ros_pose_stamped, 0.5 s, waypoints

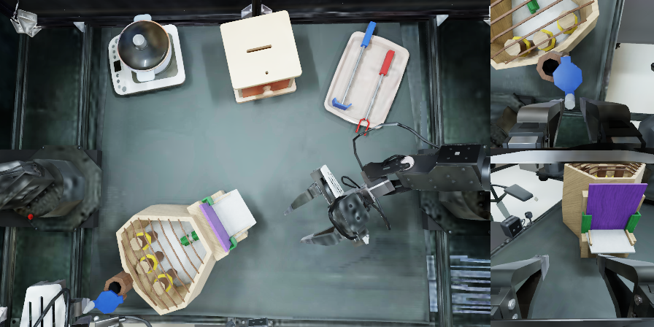R -71 -78 133, -46 78 -42, 86 51 0, 54. L -203 288 217, 0 1 -100, -100 -9 0, 18. Camera -1 5 702, 9 3 -100, 0 -100 -3
right_pose: {position: {x: -0.0714, y: -0.0781, z: 0.1329}, orientation: {x: -0.419, y: -0.732, z: -0.267, w: 0.467}}
right_gripper: {position: 0.0544}
left_pose: {position: {x: -0.2032, y: 0.2877, z: 0.2170}, orientation: {x: -0.737, y: 0.676, z: 0.004, w: 0.001}}
left_gripper: {position: 0.0180}

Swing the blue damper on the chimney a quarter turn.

right_pose: {position: {x: -0.0713, y: -0.0781, z: 0.1329}, orientation: {x: -0.419, y: -0.731, z: -0.266, w: 0.468}}
right_gripper: {position: 0.0545}
left_pose: {position: {x: -0.2274, y: 0.2781, z: 0.2204}, orientation: {x: -0.829, y: 0.559, z: 0.006, w: -0.008}}
left_gripper: {position: 0.0176}
